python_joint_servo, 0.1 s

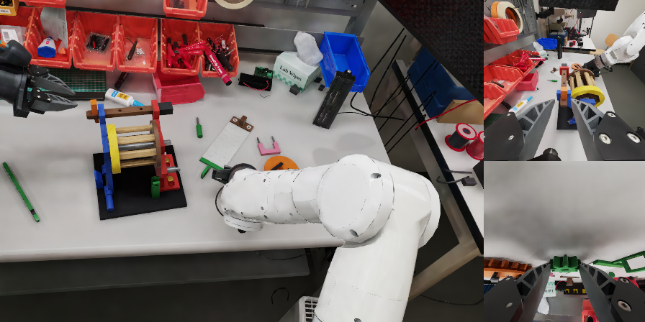R joints 40 -80 -74 -105 -7 19 23, 587 -167 16, 70 -9 -71, 12 99 0, 41. L joints -31 -45 54 -48 -97 -2 -80, 565 220 225, 23 -83 -50, -96 -28 3, 26. Camera -15 -8 858, 60 -15 -79, 0 -98 18
right.servo_j([0.697, -1.401, -1.283, -1.828, -0.129, 0.338, 0.409])
right.gripper.move(0.041)
left.servo_j([-0.535, -0.782, 0.941, -0.846, -1.697, -0.038, -1.399])
left.gripper.move(0.026)

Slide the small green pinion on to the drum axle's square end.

right.servo_j([0.697, -1.401, -1.283, -1.831, -0.129, 0.342, 0.409])
right.gripper.move(0.000)
left.gripper.move(0.025)
